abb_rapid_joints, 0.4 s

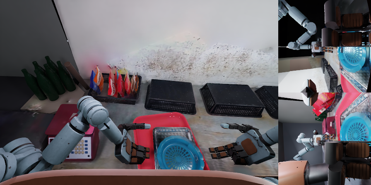R joints 129 -88 97 97 22 -137 -78, 328 -354 262, 18 96 22, 44 -28 85, 144, tips -79 -43 124, -125 -203 93, -100 -217 87, -14 -81 61, 5 -92 52. L joints -122 -100 -54 84 -27 -103 44, 325 -43 262, 11 -97 23, -39 -26 -89, 147, tips -81 47 121, -118 210 87, -93 223 82, -12 83 62, 8 92 53. Torso joints 303. Base. Camera 59 -1 813, 71 1 -70, 1 -100 0
T_ROB_R: MoveAbsJ [128.7,-88.4,96.6,96.5,22.4,-137.2,-77.9], vmax, fine, tool0;
T_ROB_R: g_MoveTo 143.9;
T_ROB_R: Set_thumb [-78.6,-42.7,123.7];
T_ROB_R: Set_index [-124.7,-202.8,92.6];
T_ROB_R: Set_middle [-100.2,-216.6,86.8];
T_ROB_R: Set_ring [-14.1,-81.3,61.3];
T_ROB_R: Set_little [5.4,-91.8,52.5];
T_ROB_L: MoveAbsJ [-121.7,-99.9,-53.6,83.8,-27.0,-103.3,44.2], vmax, fine, tool0;
T_ROB_L: g_MoveTo 146.8;
T_ROB_L: Set_thumb [-81.3,47.4,120.6];
T_ROB_L: Set_index [-118.0,210.2,86.6];
T_ROB_L: Set_middle [-92.6,222.7,81.6];
T_ROB_L: Set_ring [-12.1,82.5,61.7];
T_ROB_L: Set_little [8.3,91.6,52.5];
Set_torso [303.4];
Set_base [0.0,0.0,0.0];

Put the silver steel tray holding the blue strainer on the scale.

T_ROB_R: MoveAbsJ [128.6,-88.4,96.6,96.5,22.7,-137.2,-77.7], vmax, fine, tool0;
T_ROB_R: g_MoveTo 144.0;
T_ROB_R: Set_thumb [-78.7,-42.7,123.7];
T_ROB_R: Set_index [-124.9,-203.0,92.4];
T_ROB_R: Set_middle [-100.6,-217.3,86.0];
T_ROB_R: Set_ring [-14.1,-81.5,61.7];
T_ROB_R: Set_little [5.5,-91.9,52.8];
T_ROB_L: MoveAbsJ [-121.7,-99.9,-53.6,83.7,-27.0,-103.3,44.1], vmax, fine, tool0;
T_ROB_L: g_MoveTo 146.7;
T_ROB_L: Set_thumb [-80.7,47.0,120.6];
T_ROB_L: Set_middle [-92.3,222.3,82.1];
T_ROB_L: Set_ring [-12.0,82.3,61.0];
T_ROB_L: Set_little [8.3,91.7,52.8];
Set_torso [299.3];
